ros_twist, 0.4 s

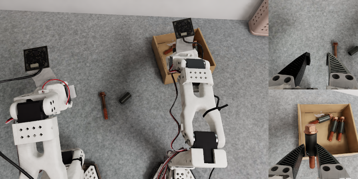R 283 -133 110, 61 -1 -79, 15 -98 13, 17. L 166 135 156, 52 8 -85, 22 -98 4, 27. Camera -2 -6 557, 40 -2 -92, 1 -100 2

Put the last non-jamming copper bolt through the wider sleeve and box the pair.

right_twist: {linear: {x: 0.071, y: -0.062, z: -0.032}, angular: {x: -0.11, y: 0.36, z: 0.01}}
right_gripper: {position: 0.000}
left_twist: {linear: {x: 0.014, y: 0.055, z: -0.036}, angular: {x: -0.04, y: 0.32, z: 0.25}}
left_gripper: {position: 0.028}
